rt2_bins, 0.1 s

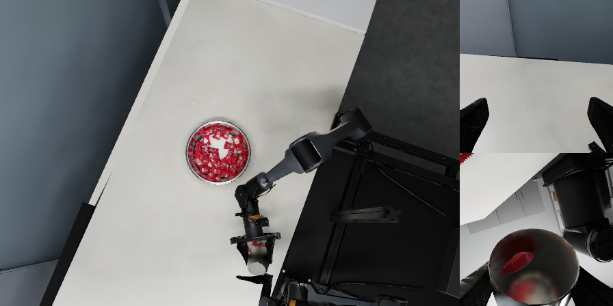R 149 232 117, -51 85 -17, -84 -43 33, 69. L 190 335 339, 92 12 -37, 13 -99 -1, 100. Camera 282 164 1463, 6 -16 -98, -93 -35 0

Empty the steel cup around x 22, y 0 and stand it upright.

0 129 119 129 123 132 125 105 128 128 128 128 128 128 0
